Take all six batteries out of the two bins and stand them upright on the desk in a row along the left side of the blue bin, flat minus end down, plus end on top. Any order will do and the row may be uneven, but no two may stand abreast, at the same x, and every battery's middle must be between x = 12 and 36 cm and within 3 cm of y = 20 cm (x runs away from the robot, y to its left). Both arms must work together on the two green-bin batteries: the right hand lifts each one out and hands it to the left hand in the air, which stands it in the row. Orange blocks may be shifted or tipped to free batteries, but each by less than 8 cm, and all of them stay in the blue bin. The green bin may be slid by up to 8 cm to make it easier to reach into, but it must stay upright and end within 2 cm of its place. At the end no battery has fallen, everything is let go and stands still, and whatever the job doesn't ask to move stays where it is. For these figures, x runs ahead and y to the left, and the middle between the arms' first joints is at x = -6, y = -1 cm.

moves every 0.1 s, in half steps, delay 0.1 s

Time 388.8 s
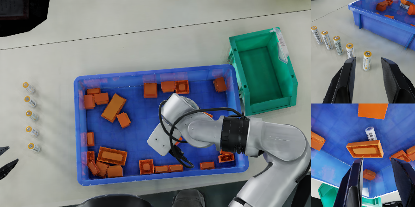C575 R516713302517597520422500563031e551659275 L425712281572531561565498424029e408666227

R491506487500494498500e487480507
R492510483
R494514483
R493506491
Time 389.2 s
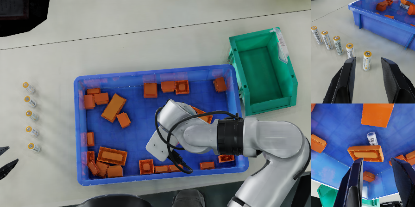C575 R515714300517596521420501560031e549657276 L425712281572531561565498424029e408666227

R496502496
R496502498
R496502500
R496502500
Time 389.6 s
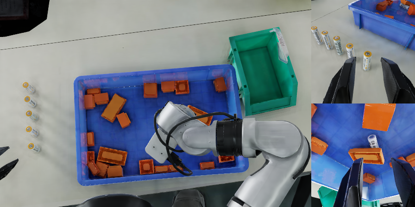C575 R515715299517596521420501560031e549658276 L425712281572531561565498424029e408666227

hold
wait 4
R502522502498490500496
R506544505496482498500
R509558507498484498500
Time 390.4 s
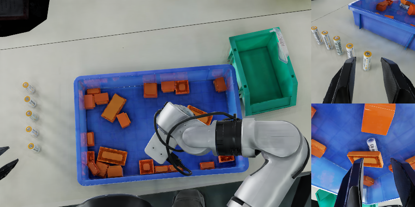C575 R514717299516597520419502558030e549659276 L425712281572531561565498424029e408666227

R511556511502490498500
R509544511
R507534511
R505520509
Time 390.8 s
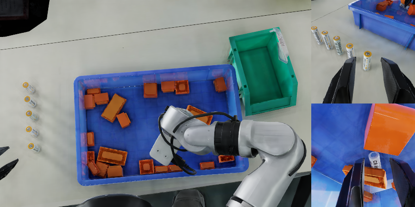C575 R515726299515597519416502554028e549663276 L425712281572531561565498424029e408666227

R505512507
R504508504
R504506502
R504506500500500498495
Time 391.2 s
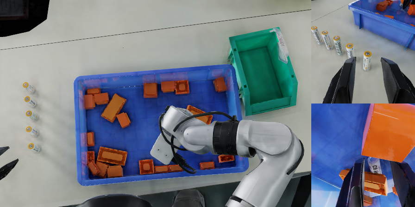C575 R516729300515597520416502554028e548664277 L425712281572531561565498424029e408666227

R504504500500500498495
R504504500500500498474
R502504500502498498476
R502502500502498498486
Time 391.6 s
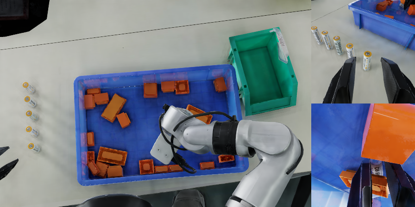C575 R516729300515597520416502554015e548665277 L425712281572531561565498424029e408666227

R502502500502498498486
R500498498500500498486
R496494498
R490494497
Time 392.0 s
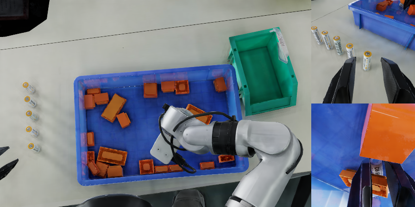C575 R516729301516597521416502554015e548665277 L425712281572531561565498424029e408666227

R486492497
R486486499
R486480499
R482460494
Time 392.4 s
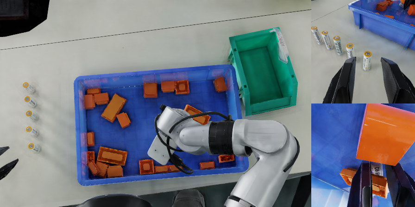C575 R514728300517596521416503554015e547664278 L425712281572531561565498424029e408666227

R481442488
R483430486
R489428485
R493452489e500462496
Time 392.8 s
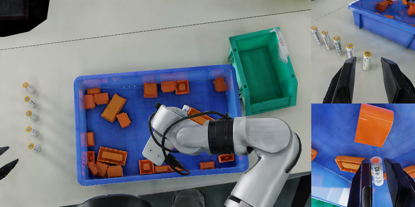C575 R512719299516596521416503554015e546660278 L425712281572531561565498424029e408666227

R495476493e498476498
R501496494
R502502496
hold
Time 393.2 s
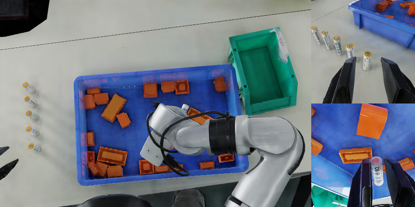C575 R511714298516596521416502554015e546656278 L425712281572531561565498424029e408666227

hold
hold
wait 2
R496494500506492503490 L506494503497504494507
R494490501509486507490 L510488505491508489507
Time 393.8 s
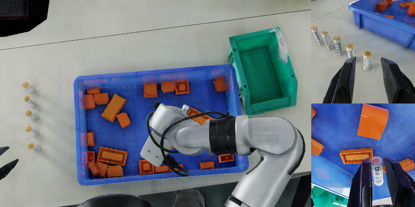C575 R511714298516597521416502554015e547656277 L426712281573531561565498424030e408666227

R484484503517476512490 L525476514484512482500
R475480508523468516490 L538466522478516478500
R467476507525462516490 L554460529474518474500
R463474507525462516490 L559460534472518473500
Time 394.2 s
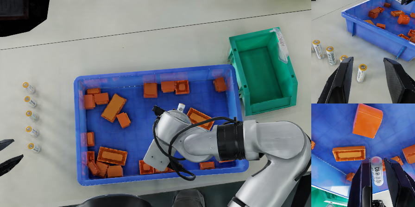C575 R509712298506595530410492542015e549655275 L430707284580529552558485420035e408664229

R470480503517472512490 L542474522480512482500
R469480505517476512490 L544476520481512484500
R465478507519474514490 L554472527480514482500
R467478507519476512490 L554470529484514482500
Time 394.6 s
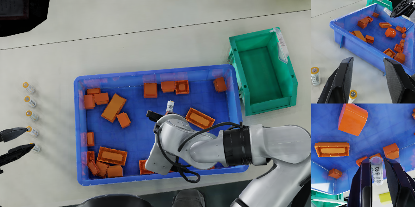C575 R504709298493592540405481526015e552654274 L439701289587525542549468418035e408664232

R463476507519474512490 L554472527482514482500
R457472508521472514490 L558468529482514482500
R461474506519476512490 L554466529483514484500
R457472506521474514490 L552468529481514484500
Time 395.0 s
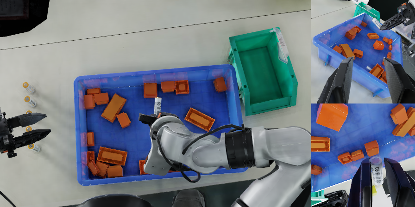C575 R498705299480586546404472510015e552653273 L449695294593518532537455419035e409666238

R449468507523468516490 L553466531482514482500
R443466507526462518490 L550466529482514482500
R443464509526462518490 L540472524481512484500
R445464509526464518490 L532478519485510487500
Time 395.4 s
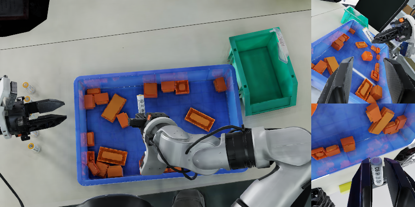C575 R489700299462578551408463488015e552653273 L458690299597512523525443422035e411669245

R447464509526466518490 L529478517489508487500
R451466510526466518490e502514502 L523480512491508489500
R457470508525468516490e502516500 L517480508493508489500
R467476507521476512490 L514482505497506492500
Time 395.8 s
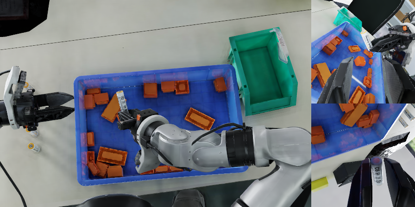C575 R481695300444566551417456465015e552654273 L462688302598508517518436426035e413670250

R473476508519478512490 L512484505497506492500
R477480506517480512490 L514482505499506492500
R480484504515482509490 L514482505499506494500
R484484505515484507490 L512484503501506494500
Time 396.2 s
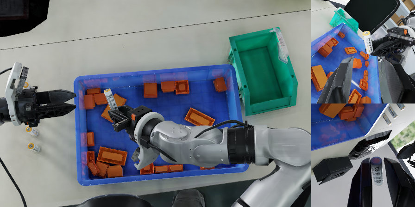C575 R476692300433556548426455450015e553655273 L463687303599505516515433428035e414671252

R484486505515482509490 L514484503499506494500
R486486503515480509490 L514484503499506492500
R489488505513482509490 L514482505499506492500
R494494503510490505490 L512484503501506494500
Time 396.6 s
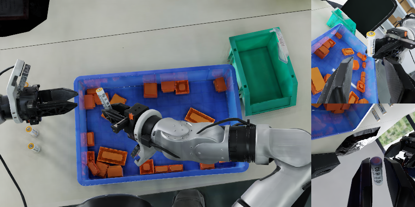C575 R473689300425548545435455439015e553655273 L464686303599503514512431429035e415671254

R498498504506496503490 L510486501
L508488501
L508490501
L508490501
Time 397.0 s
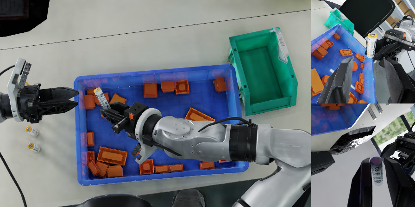C575 R473689300422546543438456436015e554656272 L464685303599502513510430430035e416671255

L508488499
L506490501
L506492501
L502494500
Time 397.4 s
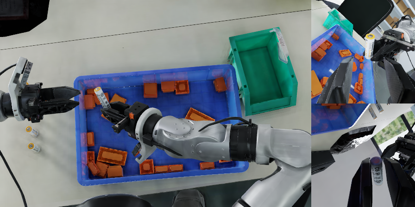C575 R473689300423546544438456435015e554656272 L465684303599501512509430429035e416671255

hold
hold
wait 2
L520498504500500502491
L533498507498500502491
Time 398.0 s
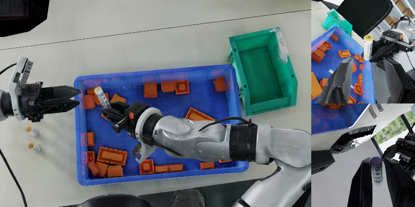C575 R473689301423546544438456435015e554656272 L465684303599501511509431428034e416671255

L535494507498502500495
L534496505
L528498505
L526498502
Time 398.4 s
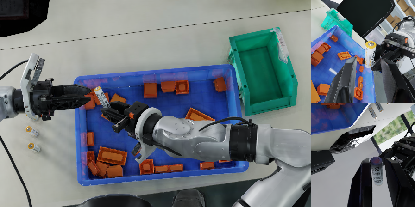C575 R473689301422545544438456435015e554656272 L471684305599502511509430429027e417671257

L522496502
L516496501
L516496501
L516498501
